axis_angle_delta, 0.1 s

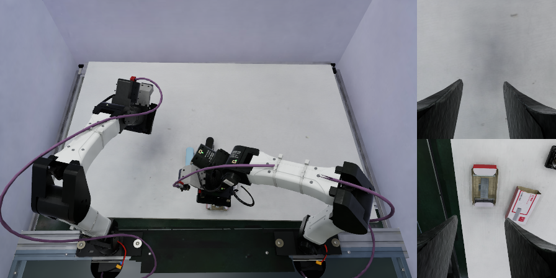R 124 -30 107, 1 32 -95, 100 -6 -1, 56. L 366 222 122, 55 -14 -82, -24 -97 0, 47. Camera -173 3 946, 51 0 -86, 0 -100 0

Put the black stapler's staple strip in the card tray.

right position: 0.1 0.1 1.3; rotation: 0.88 -0.48 0.02 1.4; gripper: 5.7
left position: 0.0 0.0 0.0; rotation: -0.49 -0.37 0.79 0.1; gripper: 4.7
